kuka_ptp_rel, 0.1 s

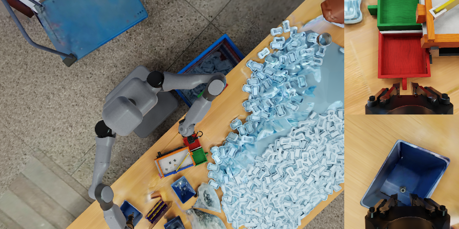R joints -131 -44 53 42 -117 29 67, 542 -582 60, 0 0 -100, -59 81 0, 24. L joints 133 47 -84 -122 -146 23 -51, 399 112 24, 24 -9 -97, -36 -93 0, 21. Camera 153 167 2011, 3 -2 -100, 69 72 1

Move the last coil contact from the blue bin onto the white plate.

R: PTP_REL {A1 -0.97, A2 -0.03, A3 0.31, A4 -0.21, A5 0.35, A6 -0.18, A7 -0.58}
L: GRIP(21.6)
